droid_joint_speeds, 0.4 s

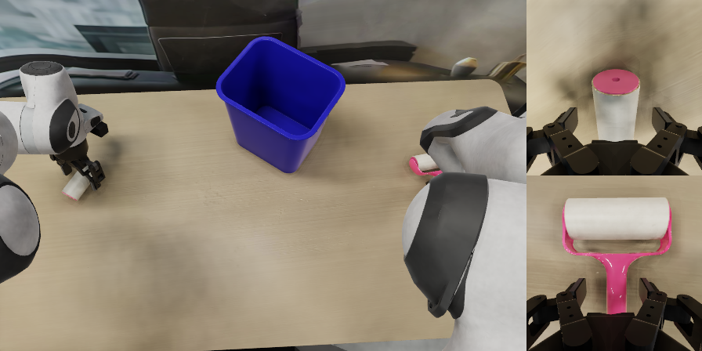R joints -1 26 -29 -130 39 153 -116, 464 -501 34, 11 3 -99, 17 -98 -1, 60. L joints 13 34 3 -111 16 128 -12, 518 418 21, -31 17 -93, -49 -87 1, 85. Camera 174 -38 862, 37 -1 -93, -3 -100 0

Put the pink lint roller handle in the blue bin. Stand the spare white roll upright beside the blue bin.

[-0.03, 0.00, 0.03, 0.00, -0.02, 0.01, 0.02, 0.29, 0.00, 0.00, 0.00, 0.00, 0.00, 0.00, 0.00, 0.00]
